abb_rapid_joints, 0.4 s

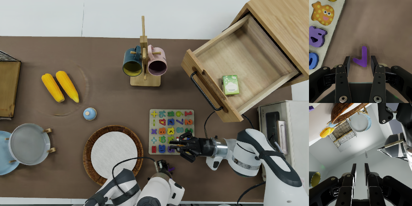R joints 20 11 -17 -148 103 83 54, 413 -91 152, 8 99 13, -86 0 50, 19. L joints -22 8 -39 -140 3 159 9, 284 -83 18, 9 -25 -96, -94 -35 0, 42. Camera 481 -15 859, 15 0 -99, 1 -100 0
T_ROB_R: MoveAbsJ [20.4,11.4,-17.2,-147.8,103.1,83.4,53.5], vmax, fine, tool0;
T_ROB_R: g_MoveTo 18.5;
T_ROB_L: MoveAbsJ [-21.8,7.9,-38.7,-139.6,3.4,159.2,9.2], vmax, fine, tool0;
T_ROB_L: g_MoveTo 41.8;

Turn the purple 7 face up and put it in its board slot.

T_ROB_R: MoveAbsJ [20.4,11.3,-17.1,-147.8,103.1,83.4,53.3], vmax, fine, tool0;
T_ROB_R: g_MoveTo 18.4;
T_ROB_L: MoveAbsJ [-21.8,7.9,-38.6,-139.7,3.4,159.3,9.2], vmax, fine, tool0;
T_ROB_L: g_MoveTo 2.6;
